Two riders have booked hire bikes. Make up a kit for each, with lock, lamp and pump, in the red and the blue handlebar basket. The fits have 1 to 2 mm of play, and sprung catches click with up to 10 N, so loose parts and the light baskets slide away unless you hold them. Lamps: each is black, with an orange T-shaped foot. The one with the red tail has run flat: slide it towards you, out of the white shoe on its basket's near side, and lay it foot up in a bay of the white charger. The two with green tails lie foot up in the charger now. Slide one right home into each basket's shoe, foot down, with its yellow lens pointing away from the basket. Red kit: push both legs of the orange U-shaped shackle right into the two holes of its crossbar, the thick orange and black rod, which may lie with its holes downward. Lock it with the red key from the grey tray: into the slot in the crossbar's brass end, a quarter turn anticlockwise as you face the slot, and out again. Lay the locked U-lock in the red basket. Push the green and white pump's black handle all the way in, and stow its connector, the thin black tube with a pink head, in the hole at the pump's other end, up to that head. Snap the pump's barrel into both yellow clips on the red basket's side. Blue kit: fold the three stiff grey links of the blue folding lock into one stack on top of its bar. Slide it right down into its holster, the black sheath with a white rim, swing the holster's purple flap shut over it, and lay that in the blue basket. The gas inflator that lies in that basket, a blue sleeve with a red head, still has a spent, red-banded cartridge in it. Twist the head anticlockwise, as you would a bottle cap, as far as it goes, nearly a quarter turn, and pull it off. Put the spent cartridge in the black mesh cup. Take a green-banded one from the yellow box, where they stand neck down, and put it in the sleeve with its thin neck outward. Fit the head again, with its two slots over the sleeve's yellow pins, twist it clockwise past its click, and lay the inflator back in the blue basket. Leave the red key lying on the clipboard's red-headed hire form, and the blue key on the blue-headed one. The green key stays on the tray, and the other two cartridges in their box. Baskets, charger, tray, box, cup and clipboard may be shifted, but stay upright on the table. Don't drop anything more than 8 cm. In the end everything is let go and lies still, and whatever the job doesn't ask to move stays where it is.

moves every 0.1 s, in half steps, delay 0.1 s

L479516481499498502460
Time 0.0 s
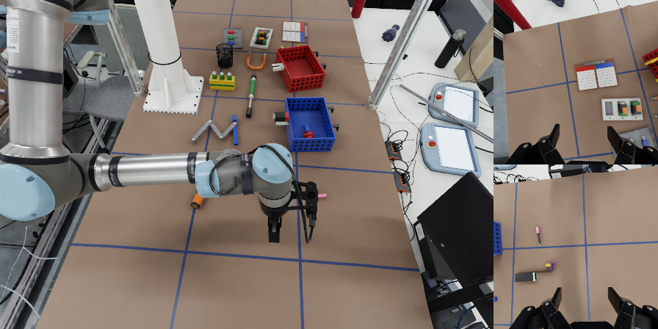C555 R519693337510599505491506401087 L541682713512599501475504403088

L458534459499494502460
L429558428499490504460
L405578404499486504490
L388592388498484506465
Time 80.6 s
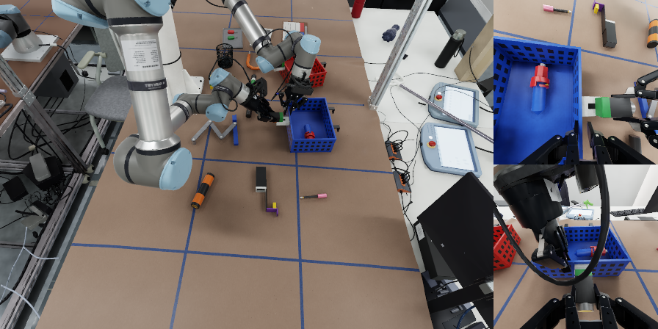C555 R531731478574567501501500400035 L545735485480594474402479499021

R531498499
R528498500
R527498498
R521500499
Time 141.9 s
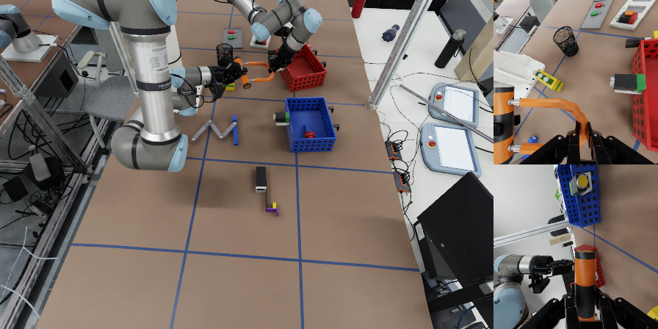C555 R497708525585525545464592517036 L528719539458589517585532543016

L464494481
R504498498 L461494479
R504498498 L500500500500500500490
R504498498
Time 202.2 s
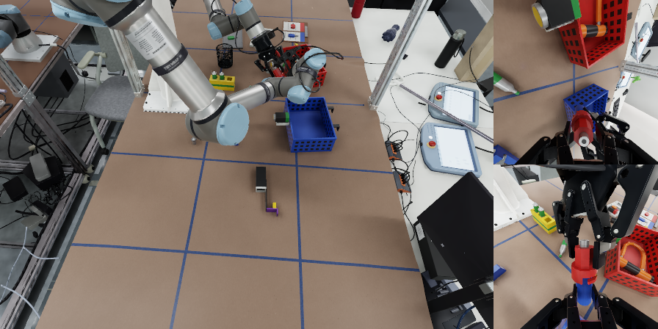C555 R542723520477582552578484560030 L535711524552571452579439496044

L500500500500500500460
L500500500500500500470
L500500500500500500470
L500500500500500500470
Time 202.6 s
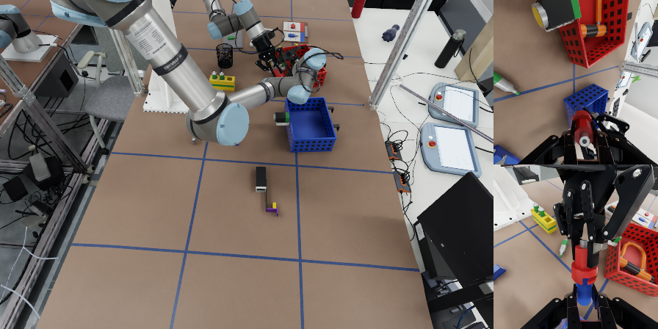C555 R542723520477582552578484560030 L535711524552571452579439496031

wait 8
L500500500488484511490
L500500500477468523490
L500500500463450534490
L500500500454438542490
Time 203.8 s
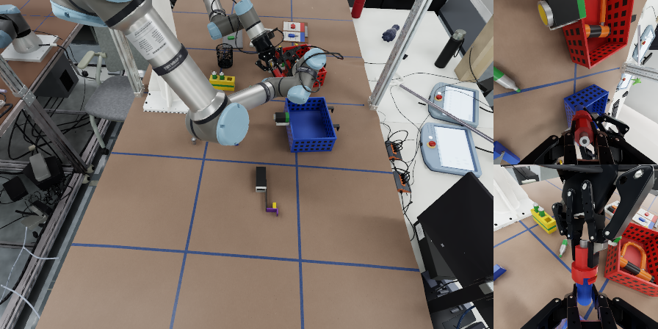C555 R542723520477582552578484560030 L535711524552571452582443506031

L500500500449430549490
L500500500445426550490
L500500500442424554490
L500500500442424554490
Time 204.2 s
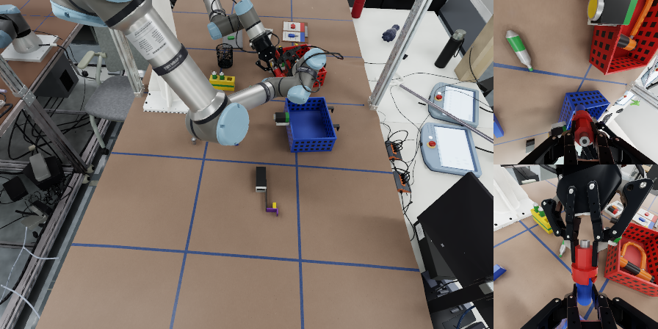C555 R542723520477583552578484560030 L535711524552571452585465541031

L500500500442424554490
L500500500442422554490
L500500500447428550490
L500500500451434545490
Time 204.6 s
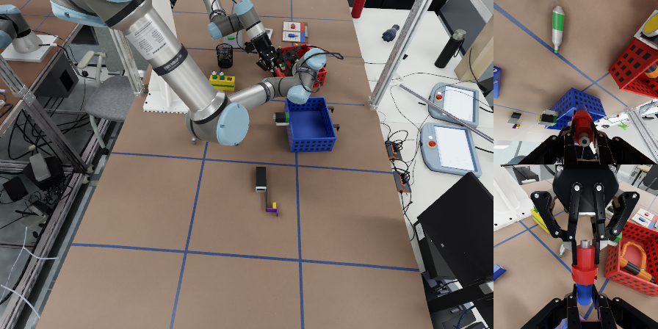C555 R542723520477583552578484560030 L536711524552571452571497571031

L500500500459444539490
L498500499463450534490
L498500499472462526490
L498500499478470521490
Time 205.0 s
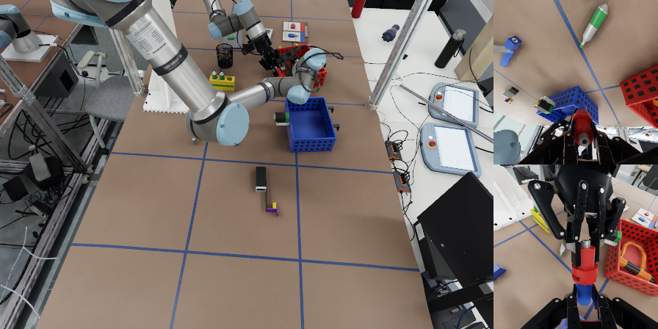C555 R542723520477583552578484560030 L536711524552571452549521584031

L498500499486482512490
L498500499491488508490
L498500499495494503490
hold
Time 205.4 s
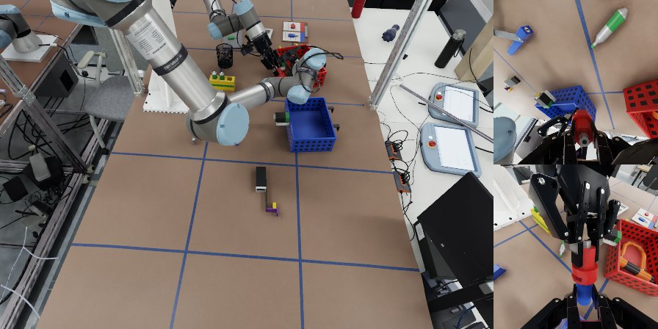C555 R542723520477583552578484560030 L536711524552571452543527586031

hold
hold
L495498503
L492494504
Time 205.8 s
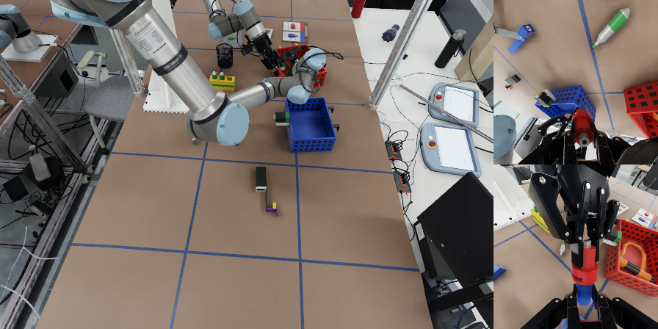C555 R541723520477582552578484560030 L536711524552570451543528586031

L489490507
L487488510
L488486511
L488486511
L487484513
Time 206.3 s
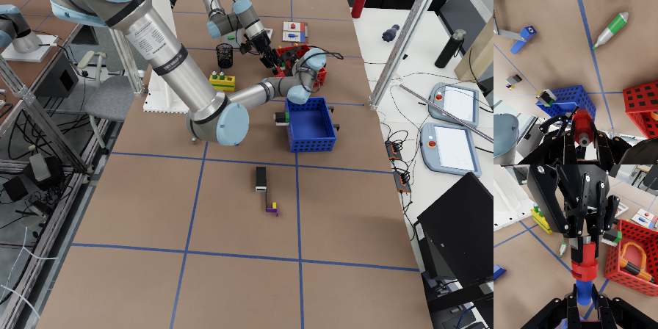C555 R542723520477582552578484560030 L534709525552570451543528586031

L487484513
L484484513
L484482513
L483482515
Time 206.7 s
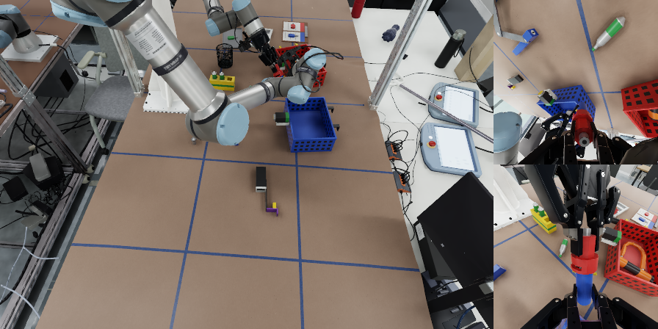C555 R542723520477583552578484560030 L533707527552570451543528586031

L485480516
L485480516
L485480516
L485480516
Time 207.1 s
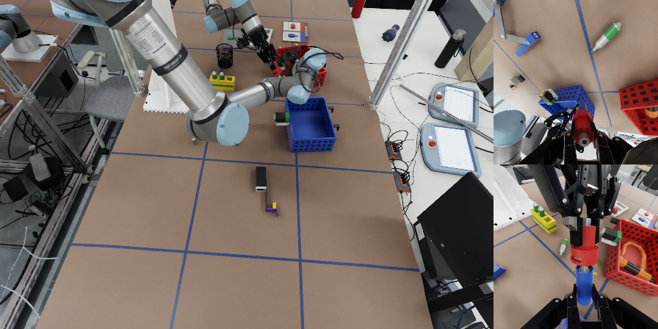C555 R542723520477583552578484560030 L531705528552570451543528586031

L483480515
L487484513
L491490508
L495494506
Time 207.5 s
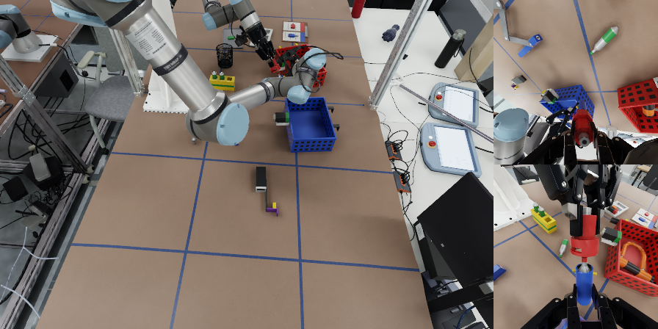C555 R542723520477582552578484560030 L529702530552570451543528586031

L498498503
hold
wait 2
L483488518503502502490
L470478535508504503490
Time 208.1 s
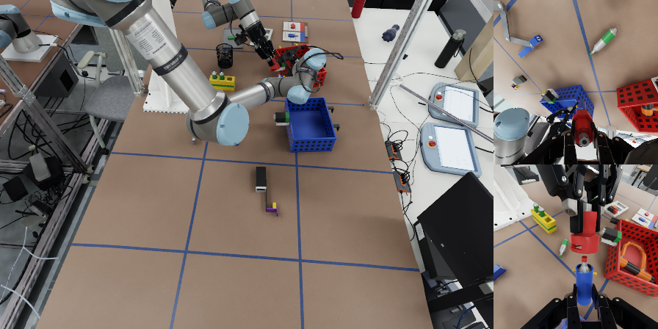C555 R542723520477582552578484560030 L529702531552570451543528586031

L455512566524516514490
L448550594540528524490
L443594620555540536490
L443624639566548542490
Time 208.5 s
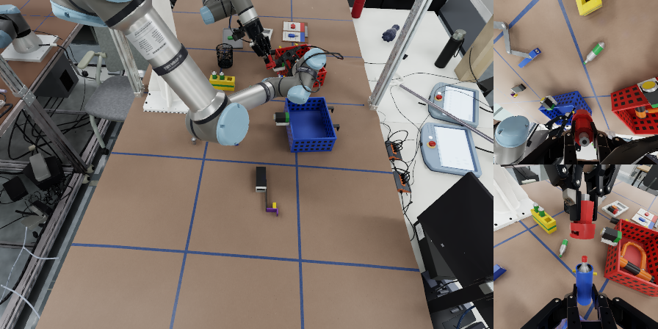C555 R542723520477582552578484560030 L523705539543579456548521585031

L439642651572552547490
L438652658577554551490
L440652656575552550490
L443650652574550549490
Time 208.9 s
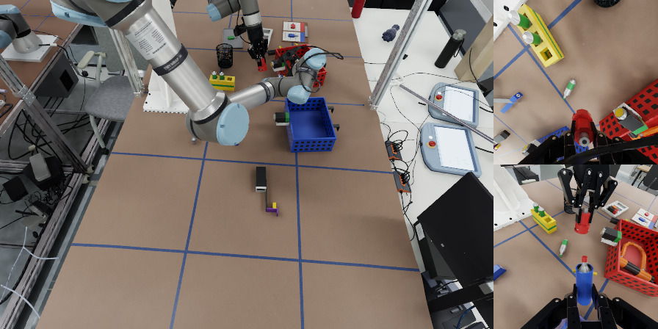C555 R542723520477582552578484560030 L516723556519596477563506577031

L456636616554540538490
L470626583539528528490
L483602550523516516490
L492582527513508510490
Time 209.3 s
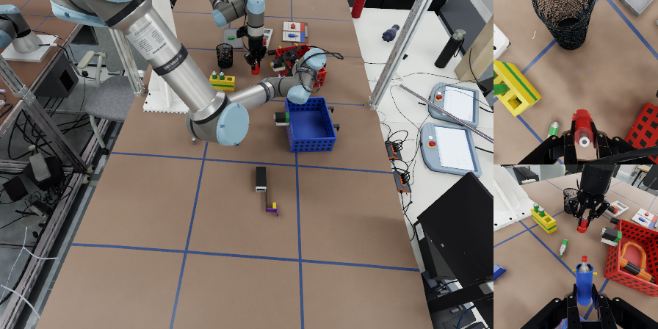C555 R542723520477583552578484560030 L511739570502600498574500567031

L494556513506504505490
L498534503
L500520500
L501510498
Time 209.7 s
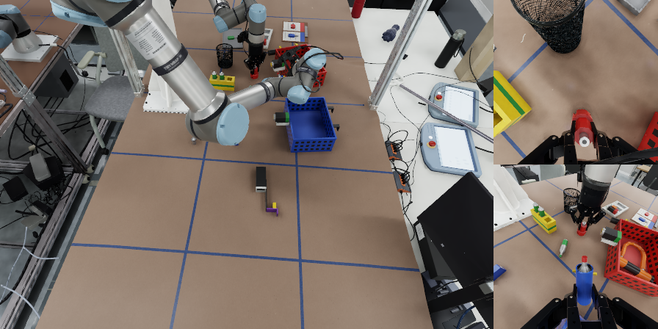C555 R542723520477583552578484560030 L510745572500600500575500566031

L500506497
hold
hold
hold
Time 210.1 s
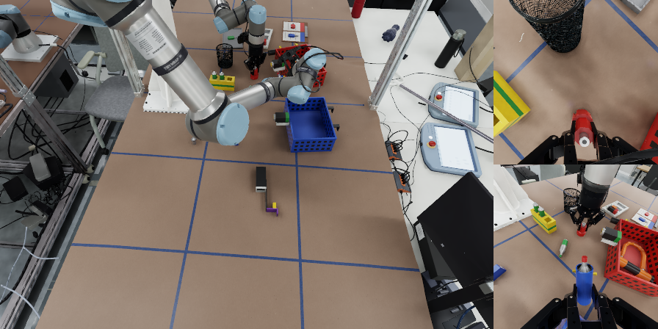C555 R542723520477583552578484560030 L510746572500600500575500566031

hold
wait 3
L502498501500500500520
L502498501500500500520
L502498501500500500520
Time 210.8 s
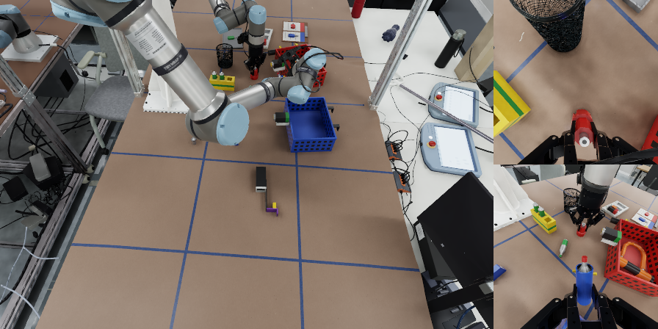C555 R542723520477583552578484560030 L510746571499600500575500566031

L502498501500500500520
L502498501500500500520
L502498501500500500505
hold
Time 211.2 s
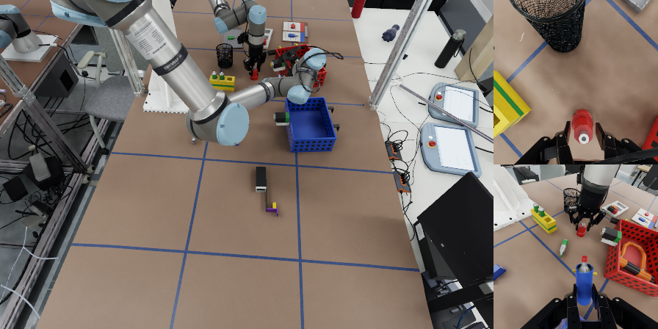C555 R542723520477583552578484560030 L510746571499600500575500566051

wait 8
R484504520506508502490 L498468499
R469510542511518506490 L500434500
R444518573517530511490 L508398481492512488500
R424526595523540516490 L517372462482524478500
